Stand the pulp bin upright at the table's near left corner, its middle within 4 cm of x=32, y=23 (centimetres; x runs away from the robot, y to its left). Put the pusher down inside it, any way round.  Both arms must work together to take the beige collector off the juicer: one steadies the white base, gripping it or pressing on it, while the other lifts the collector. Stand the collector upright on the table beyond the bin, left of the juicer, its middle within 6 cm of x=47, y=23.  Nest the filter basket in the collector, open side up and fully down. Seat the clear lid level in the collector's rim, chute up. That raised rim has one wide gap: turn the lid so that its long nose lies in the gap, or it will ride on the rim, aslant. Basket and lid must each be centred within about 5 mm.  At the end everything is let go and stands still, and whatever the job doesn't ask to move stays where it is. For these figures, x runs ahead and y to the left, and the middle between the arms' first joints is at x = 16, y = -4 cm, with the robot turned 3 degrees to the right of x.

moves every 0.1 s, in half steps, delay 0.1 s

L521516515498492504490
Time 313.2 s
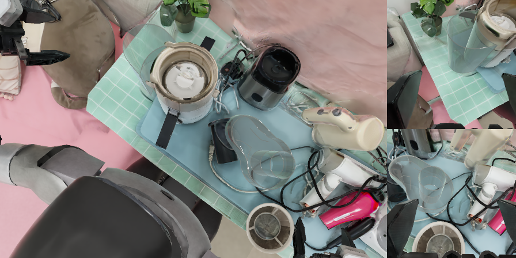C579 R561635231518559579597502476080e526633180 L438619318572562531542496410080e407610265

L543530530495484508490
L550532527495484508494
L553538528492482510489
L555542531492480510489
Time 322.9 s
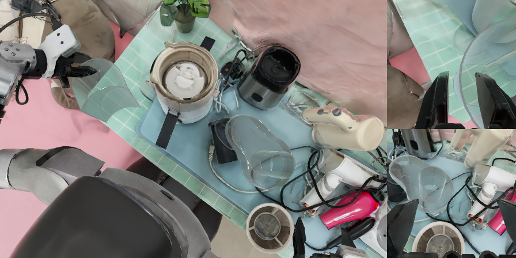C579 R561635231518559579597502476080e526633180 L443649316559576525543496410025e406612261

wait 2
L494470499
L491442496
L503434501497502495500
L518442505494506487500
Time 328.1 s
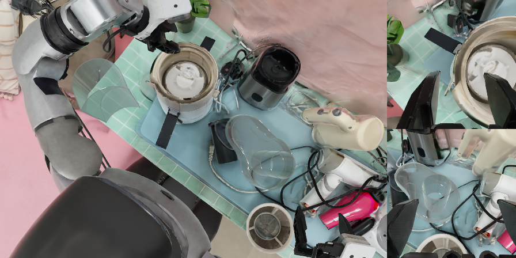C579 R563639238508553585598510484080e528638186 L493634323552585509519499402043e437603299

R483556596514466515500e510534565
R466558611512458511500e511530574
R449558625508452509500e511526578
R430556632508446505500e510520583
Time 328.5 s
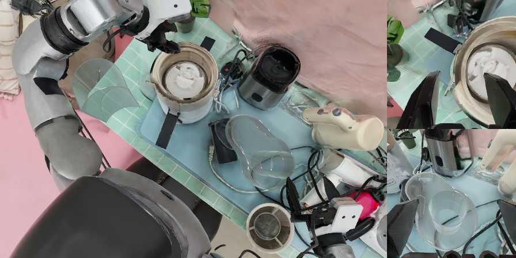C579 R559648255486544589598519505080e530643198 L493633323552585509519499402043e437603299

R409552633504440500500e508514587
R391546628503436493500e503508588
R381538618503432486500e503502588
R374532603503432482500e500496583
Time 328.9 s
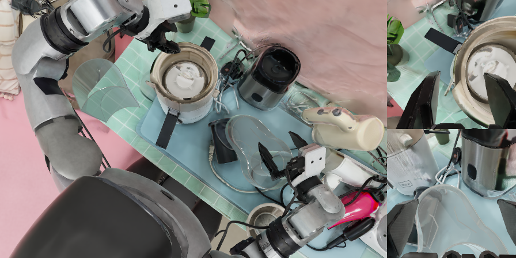C579 R545656278457541581590519538080e531646212 L493633323552585509519499402043e437603299

R373526587503434479500e497492578
R379522567504438476500e494488570
R390518551504444476500e494488561
R408514537505452478500e494486551
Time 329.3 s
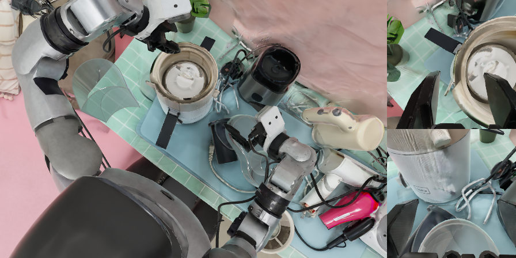C579 R524661292435546561572509569080e530645225 L493633323552585509519499402043e437603299

R429508526505462482500e495488541
R453502515504474488500e497492528
R473496510503486493500e499494517
R486490509504492495500
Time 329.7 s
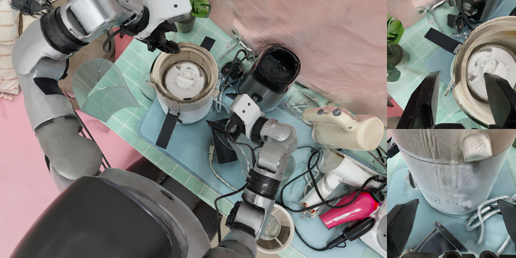C579 R514664295429551548558504581080e529644230 L493633323552585509519499402043e437603299

R491488508505494497500
R494486509506496498500
R494486509506496498500
R494486509504496500500
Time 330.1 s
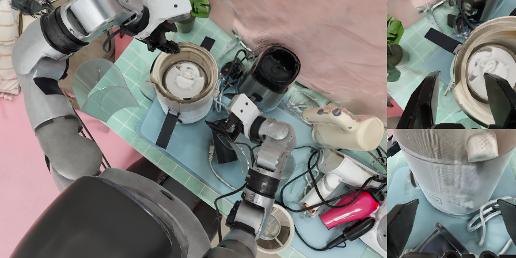C579 R514664295429552547557503582080e529643231 L493633323552585509519499402043e437603299

R493488507
R495492503
R497496502
hold
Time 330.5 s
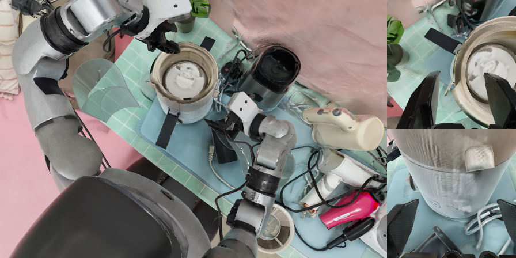C579 R513663296428551547556502583080e530643232 L493633323552585509519499402043e437603299

hold
hold
R497500502500500500460
R495500503500500500460
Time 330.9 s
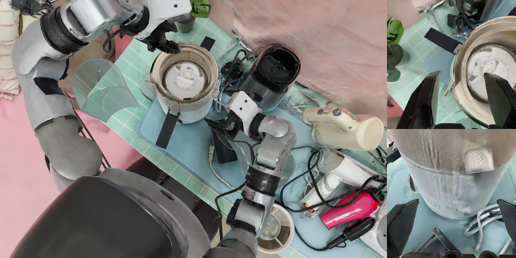C579 R513663296428551547556502583073e530643232 L493633323552585509519499402043e437603299

R495500503502500499474
R495500503501500497493
R495500503e514494496
R493502504e517492497
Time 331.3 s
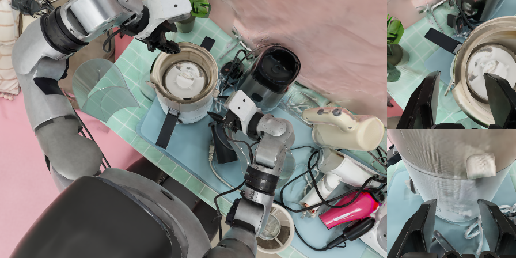C579 R512663297428551547556502583041e530643232 L493633323552585509519499402043e437603299

R490500504
R490500504
R498500504
R496498505
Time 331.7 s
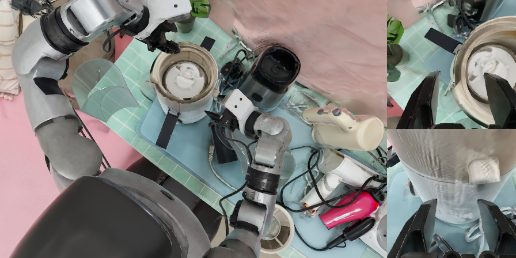C579 R511663297428552547555501583041e531642232 L493633323552585509519499402043e437603299

R494500506
R494500506
R498502504e511494498
R500500500
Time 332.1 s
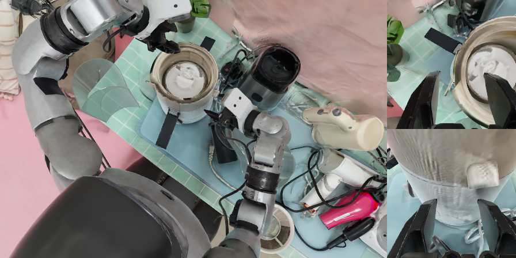C579 R510663298429552547556501583041e531642232 L493633323552585509519499402043e437603299

R500500500500500500500
hold
hold
R499498503
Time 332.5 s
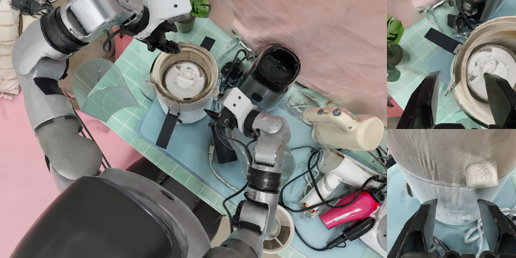C579 R510663298429553547556501583041e532641232 L493633323552585509519499402043e437603299

R497498502e493502504
hold
hold
hold
hold
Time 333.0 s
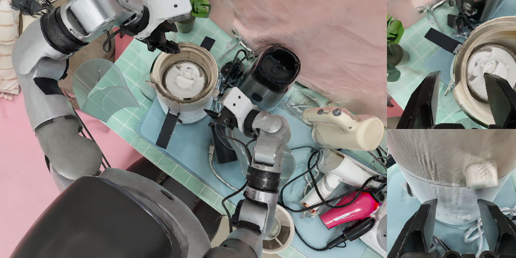C579 R510663298429553547556501583041e532641232 L493633323552585509519499402043e437603299

R499500503
R498500504
hold
hold
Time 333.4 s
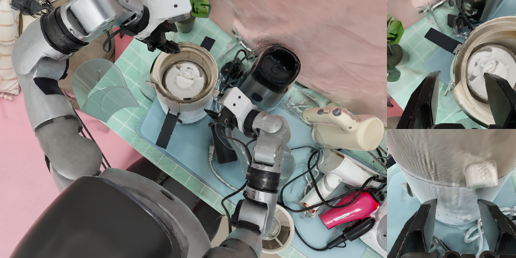C579 R510663298429553547556501583041e532641232 L493633323552585509519499402043e437603299

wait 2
L506516501
L508534502
L513546501
L515544502
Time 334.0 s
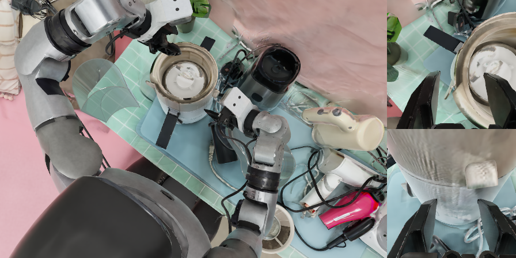C579 R510663298429553547556501583041e532641232 L493638324551585509520498402043e438605299

L518542503
L517542504
L511526502
L505514504
